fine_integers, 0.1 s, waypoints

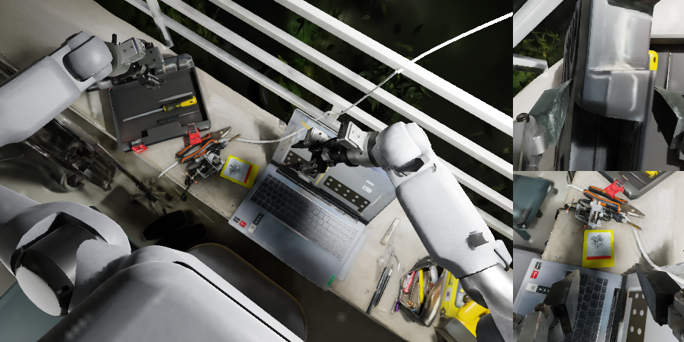R 417 107 251, -23 63 -75, 94 34 0, 52. L 423 568 209, 52 3 -85, -51 -79 -34, 62. Camera 130 11 1122, 22 16 -96, 59 -81 0
41724,10690,25117,-14298,-20409,-5447,5193,42323,56814,20918,-26986,9122,-7420,6215

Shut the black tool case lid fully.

41645,10715,25136,-14337,-20321,-5521,5310,38878,52729,17372,-25069,8944,-7818,6108
